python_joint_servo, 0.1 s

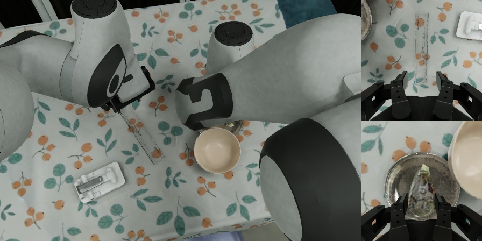R joints 14 19 -8 -136 4 155 99, 502 -204 47, 0 -2 -100, -63 78 -1, 42. L joints -7 16 -17 -123 6 138 84, 523 28 139, -1 0 -100, -40 92 0, 48. Camera 132 -35 866, 40 -7 -91, -18 -98 0
right.servo_j([0.244, 0.335, -0.132, -2.379, 0.070, 2.712, 1.729])
right.gripper.move(0.042)
left.servo_j([-0.116, 0.287, -0.288, -2.143, 0.112, 2.411, 1.464])
left.gripper.move(0.048)

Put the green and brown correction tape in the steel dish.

right.servo_j([0.223, 0.383, -0.105, -2.351, 0.107, 2.732, 1.704])
right.gripper.move(0.002)
